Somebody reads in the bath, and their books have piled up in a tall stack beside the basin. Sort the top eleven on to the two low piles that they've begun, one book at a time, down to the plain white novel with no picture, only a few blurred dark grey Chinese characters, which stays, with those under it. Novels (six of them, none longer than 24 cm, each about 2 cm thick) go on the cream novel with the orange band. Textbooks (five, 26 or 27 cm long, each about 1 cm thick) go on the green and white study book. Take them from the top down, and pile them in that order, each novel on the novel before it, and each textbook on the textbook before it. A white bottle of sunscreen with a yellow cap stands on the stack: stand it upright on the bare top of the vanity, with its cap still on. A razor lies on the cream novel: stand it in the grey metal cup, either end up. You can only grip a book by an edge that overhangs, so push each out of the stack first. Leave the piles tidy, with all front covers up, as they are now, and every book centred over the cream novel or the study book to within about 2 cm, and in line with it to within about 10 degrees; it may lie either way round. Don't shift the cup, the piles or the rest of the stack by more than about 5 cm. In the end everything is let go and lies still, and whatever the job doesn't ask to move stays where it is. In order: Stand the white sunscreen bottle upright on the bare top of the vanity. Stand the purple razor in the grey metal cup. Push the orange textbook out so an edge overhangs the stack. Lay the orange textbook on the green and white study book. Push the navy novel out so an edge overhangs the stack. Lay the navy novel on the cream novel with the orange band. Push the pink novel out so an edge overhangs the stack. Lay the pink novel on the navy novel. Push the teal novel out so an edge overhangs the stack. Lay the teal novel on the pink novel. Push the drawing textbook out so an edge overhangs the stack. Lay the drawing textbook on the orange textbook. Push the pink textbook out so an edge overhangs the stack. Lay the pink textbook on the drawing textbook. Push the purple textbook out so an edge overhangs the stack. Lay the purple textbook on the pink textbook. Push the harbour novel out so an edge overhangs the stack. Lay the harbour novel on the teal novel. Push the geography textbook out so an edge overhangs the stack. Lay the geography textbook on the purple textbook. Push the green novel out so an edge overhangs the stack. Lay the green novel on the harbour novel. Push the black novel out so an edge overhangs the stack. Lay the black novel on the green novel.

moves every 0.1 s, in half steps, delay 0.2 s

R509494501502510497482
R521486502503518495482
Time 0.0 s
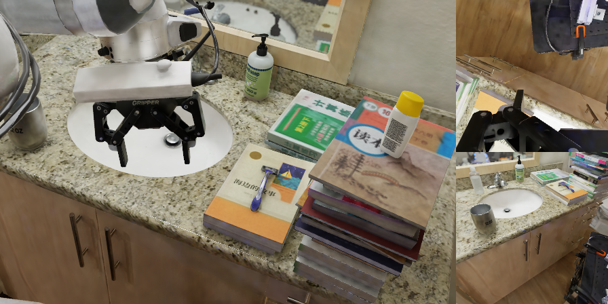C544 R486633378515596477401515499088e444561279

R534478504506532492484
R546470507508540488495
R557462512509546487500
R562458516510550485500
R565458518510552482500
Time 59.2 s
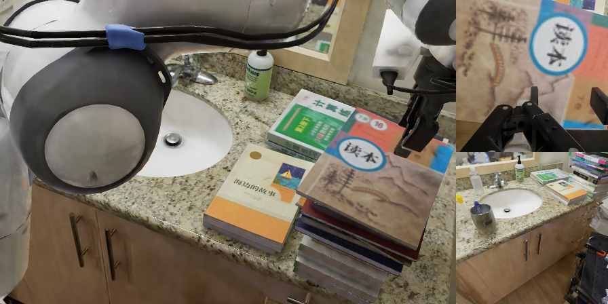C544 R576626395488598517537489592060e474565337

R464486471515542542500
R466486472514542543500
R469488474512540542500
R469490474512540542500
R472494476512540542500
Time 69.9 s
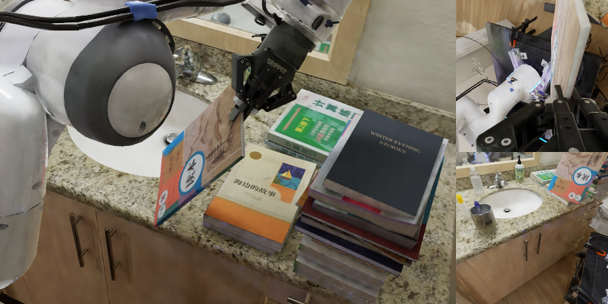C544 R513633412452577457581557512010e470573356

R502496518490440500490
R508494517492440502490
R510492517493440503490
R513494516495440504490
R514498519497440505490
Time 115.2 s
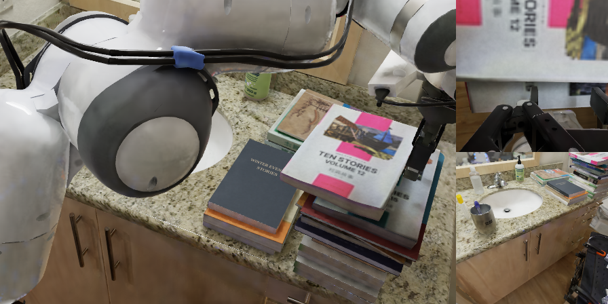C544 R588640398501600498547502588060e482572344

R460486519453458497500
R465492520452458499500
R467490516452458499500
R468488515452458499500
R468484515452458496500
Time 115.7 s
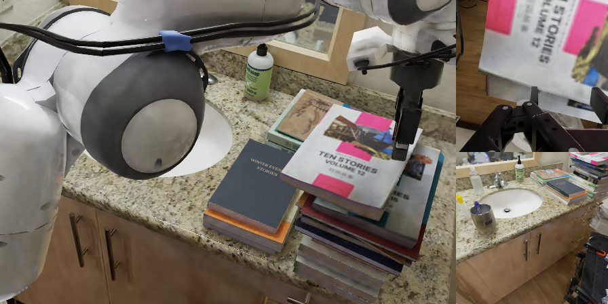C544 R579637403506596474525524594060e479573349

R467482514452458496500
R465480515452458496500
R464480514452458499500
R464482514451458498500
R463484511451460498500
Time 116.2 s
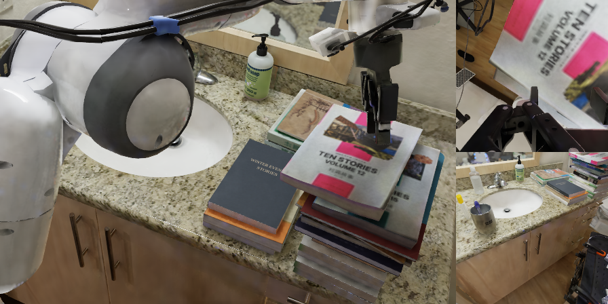C544 R572635407518587453502547588060e474574355

R461486512452460496500
R459488511452460496500
R457486510450460495500
R453486509450460495500
R451486508451460493500
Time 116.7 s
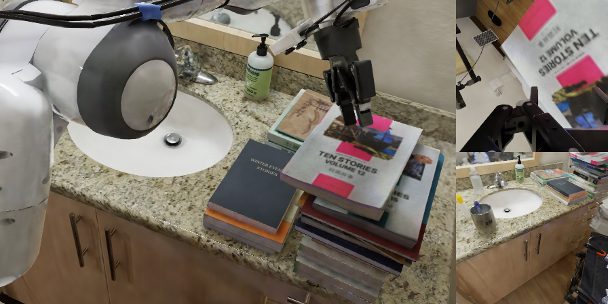C544 R564634412534571439484568571060e468575360

R450486510451462493500
R448488508451462491500
R447488507452462489500
R444494508452464485500
R441498508455464481500
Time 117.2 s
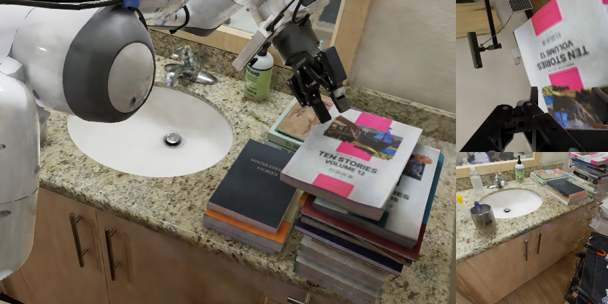C544 R556635418554551433475586545060e461575363

R439508512456466475500
R438516513460466470500
R443528512463468465500
R449536511465468462500
R472550503468472461500
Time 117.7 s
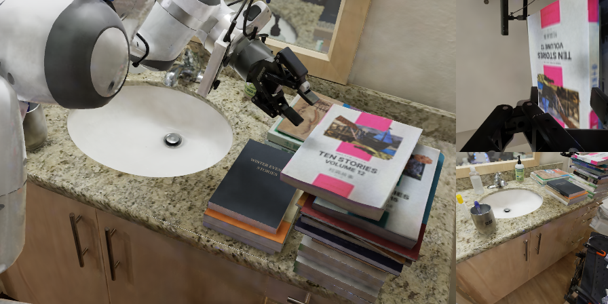C544 R545640424574526438480596517060e454575365

R492560494471474461500
R522542481479482471500
R542518473485490480500
R541494479493494488500
R544482482497496493500
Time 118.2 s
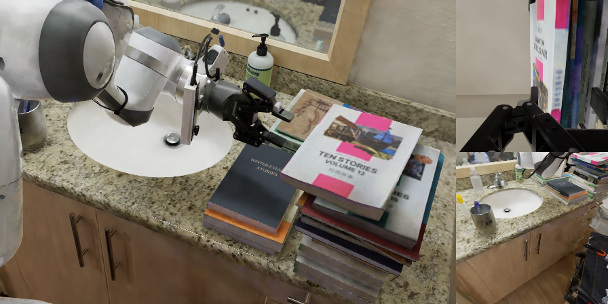C544 R542651423585503448497600500060e450577369

R543480483
R541480482
R533482484
R529482486
R525484488
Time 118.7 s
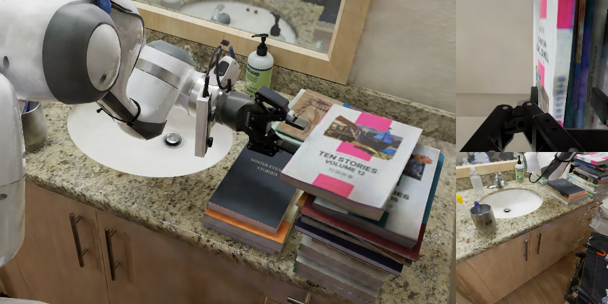C544 R549651419585500448499600499060e452578369

R523484487
R526484486
R526484486
R525482485
R520484489
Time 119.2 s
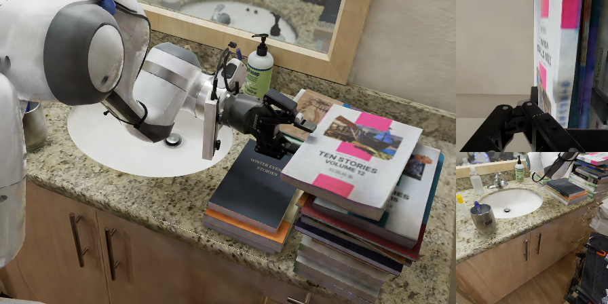C544 R552651418585500448499600499060e453577368

R514484493
R509484497
R509484497
R509484497
R507488497
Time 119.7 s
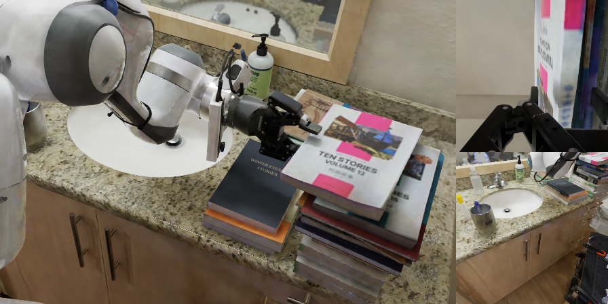C544 R554650417585500448500600499060e453577367

R502490497
R498494499
R497498501
R496500502
hold
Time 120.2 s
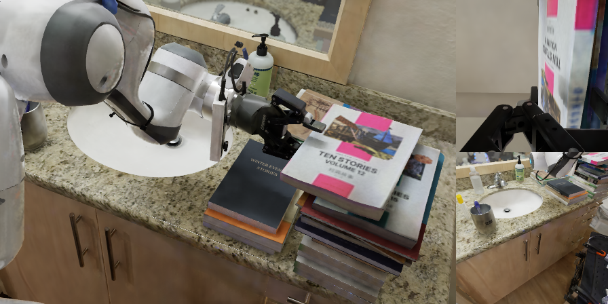C544 R555648416586500449500600500060e453576366

hold
hold
hold
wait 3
R502500501500500500460
R502500501500500500460
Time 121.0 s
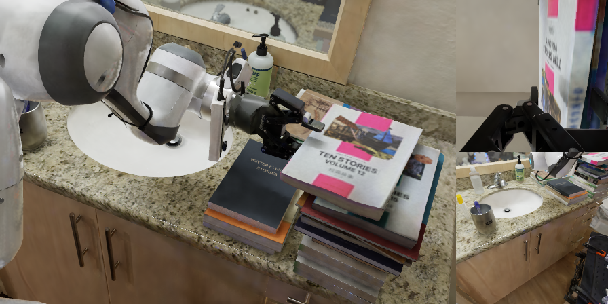C544 R554648416586500449500600499060e453576366

R502500501500500500460
R501500503500500500460
R501502503500500500463
R501502503500500500474
R501500503500500500476
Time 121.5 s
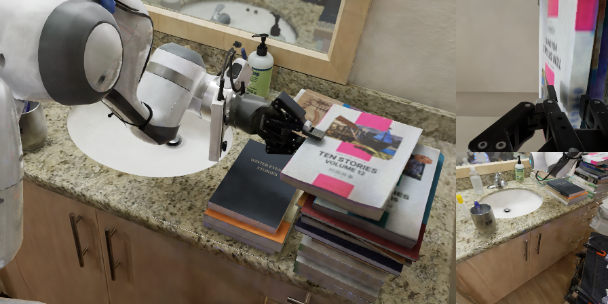C544 R554648416586500449500600499023e453576366

R501502503500500500476
R501502503500500500476
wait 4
R494476505499500497490
R486450510496500495490
R458454522498498496490
R434456533498496499490
R416462535500496500490
R395436533498500499490
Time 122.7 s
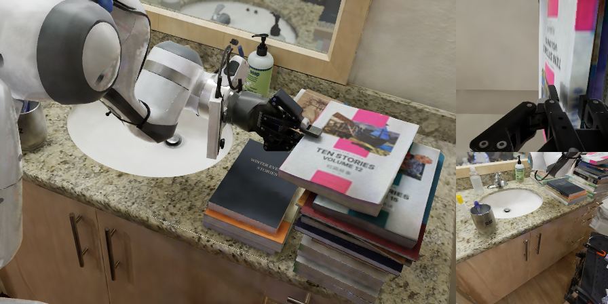C544 R551648420588500452500600500023e451575366

R382406531498506496490
R387396527496508495490
R397398524498510496490
R407410519497510498490
R435430507497510498490
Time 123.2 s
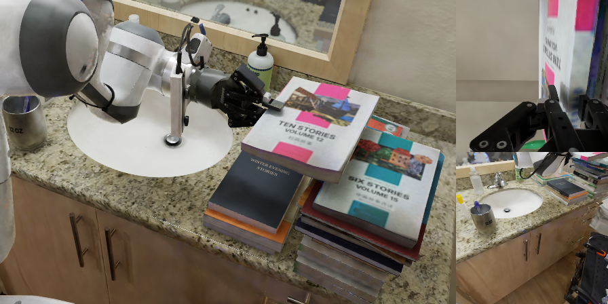C544 R532639430589499455501600500023e445574365

R444472503497506501490
R448508501501504503490
R443532505501502503490
R454524503
R462538503502500501490
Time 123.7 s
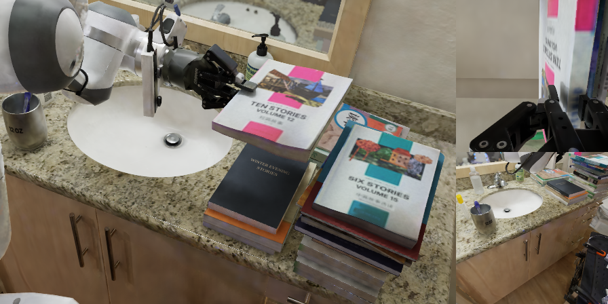C544 R521639434589502455497600500023e441574366

R471550500503498502490
R476564500507498504490
R481550497506498502490
R483556493506498502490
R484560492505498503490
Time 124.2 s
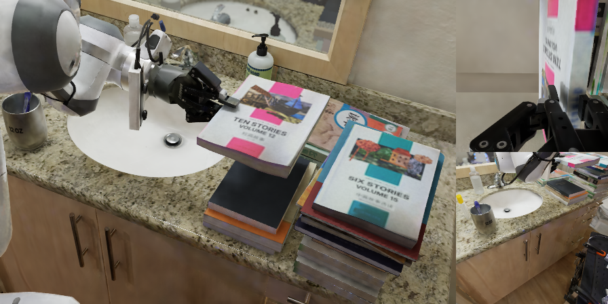C544 R516651437591506459494600501023e440578369

R484570492505498503490
R492574487
R501574484
R506558480501502498490
R515546478
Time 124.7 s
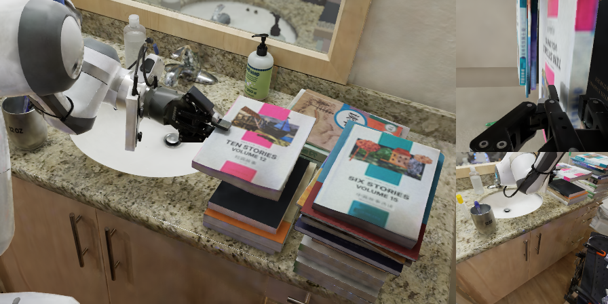C544 R514667437592510462490599502023e439582373

R519530479
R520520477
R519510479502504497490
R514498483502504497490
R514492483503504495490
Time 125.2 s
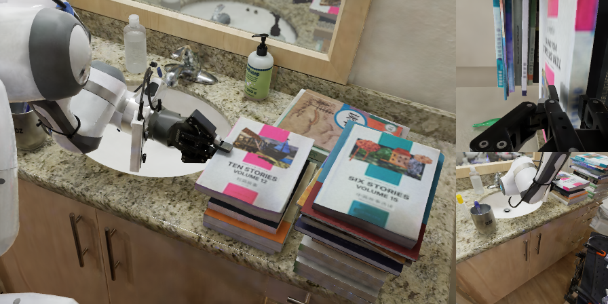C544 R516678436592511462489599502023e440587377

R516488484502502494490
R516488484
R518490484
R521490483
R521492483
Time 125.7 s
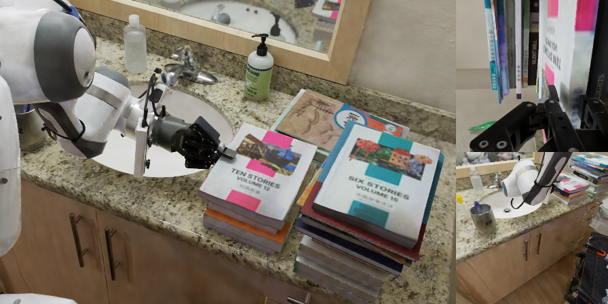C544 R518681435592511462489599503023e441588378

R518490484
R513488485
R509488487
R508486488
R508486488
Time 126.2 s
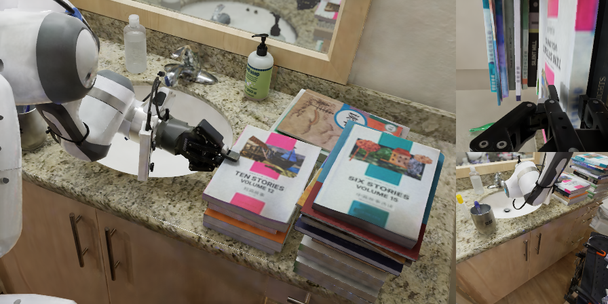C544 R520681434592510462490599503023e441588378

R508486488
R506486487
R504486491
R502484494
R498484496
R497486498
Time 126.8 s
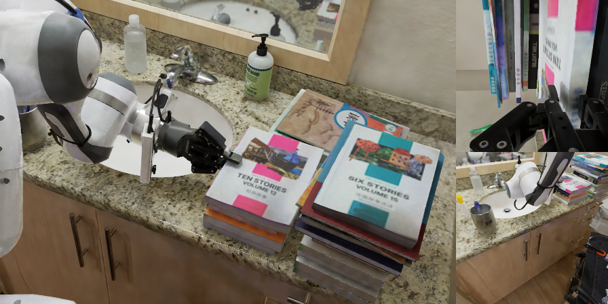C544 R521681433592509462491600503023e442588378

R497488498
R497492498
R497496498
hold
hold
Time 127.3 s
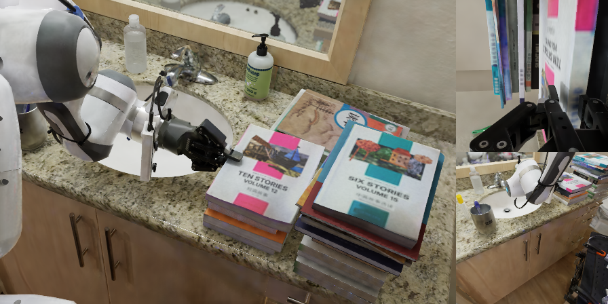C544 R521680433592510462491600504023e442587377

hold
hold
R496500502
hold
hold
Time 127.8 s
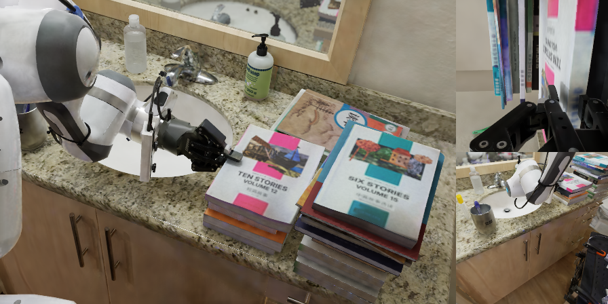C544 R521679432592509462491600503023e442587377

hold
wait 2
R504490501503502507536
R508480498505502513536
R511478498510500524536
R509484497512500535528
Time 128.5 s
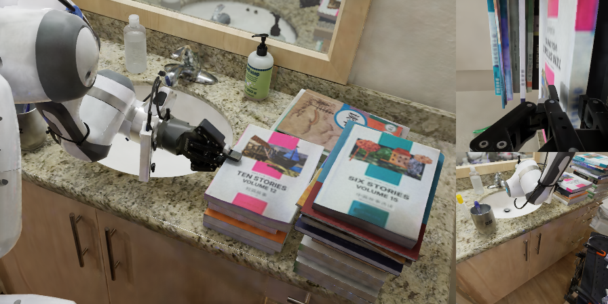C544 R521678432592509462491600504032e442585376

R506500495518500548518
R500514493521500558508
R490520493522498561500
R483522496522498561500
R459522506520498552500
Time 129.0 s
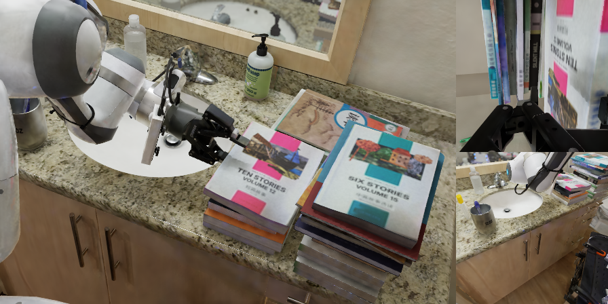C544 R523675433588530462472595512059e445578369

R438522516517498543500
R423490525518498541500
R418462529520498542500
R464434510526510540500
R514420490531522536500
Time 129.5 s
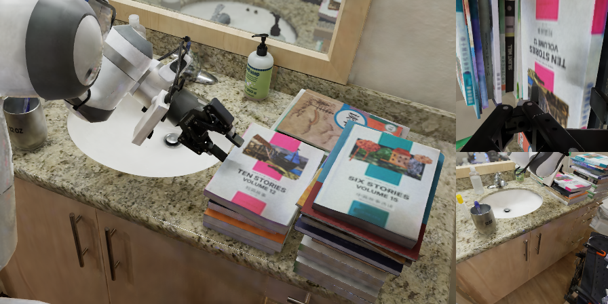C544 R515673435578552465452585521059e448570359

R561424471535534531500
R586434462535540526500
R595444460535542524500
R593450466534542521500
R585458475534538518500
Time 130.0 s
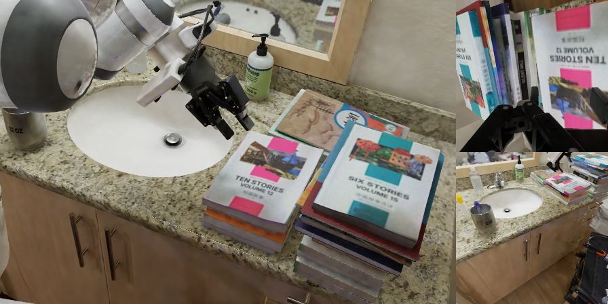C544 R524655427563568462449573545059e451563348

R577464482532536517500
R566472489529530515500
R567476490527528514500
R570478490525528512500
R570480490525528512500
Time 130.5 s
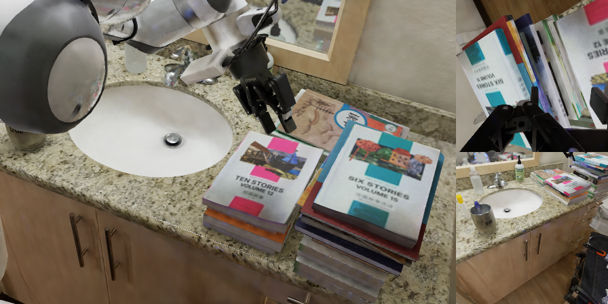C544 R539646419549578460458561567059e455561342

R577482487525528512500
R582484486525530512500
R584486487527528511500
R588492487525528510500
R593498488525528510500
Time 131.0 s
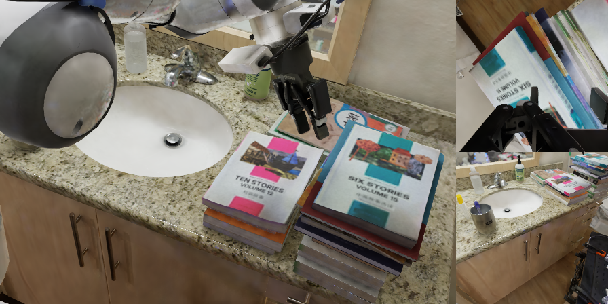C544 R551641411537585461470550581059e459561341

R598502491525530510500
R577506504520520506500
R582506505520522506500
R585506502523524506500
R589504500524526507500
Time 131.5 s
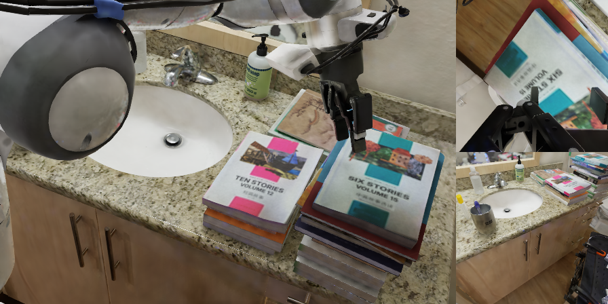C544 R564639403526590465483540590059e464563341

R600502491524530507500
R606502487526534508500
R591502494523528506500
R594502494524532507500
R597502493527536506500
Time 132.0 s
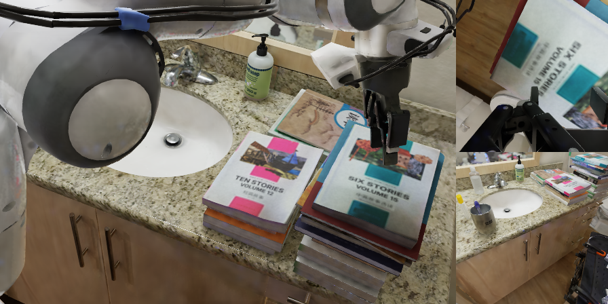C544 R577638397516595473500528596059e471566343

R578502502523528506500
R585504500524532504500
R586504498525538505500
R593506495529544507500
R603508488530548506500
